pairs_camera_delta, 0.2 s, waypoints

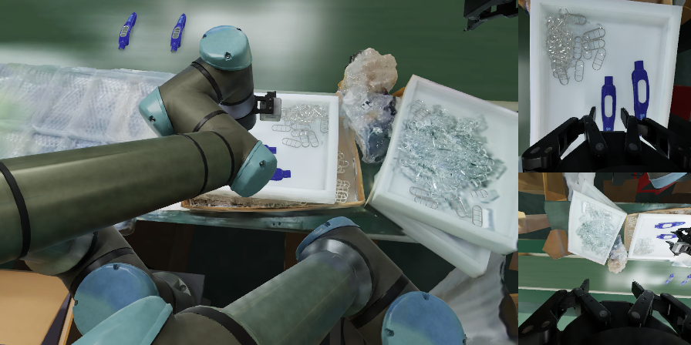R 316 -191 426, 11 -6 99, -99 -6 11, 88. L -36 -60 785, 6 42 91, -2 91 -42, 54. Camera 761, -5 -42 -90

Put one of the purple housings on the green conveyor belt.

L: position x=+0 y=+3 z=+5 grip=-1
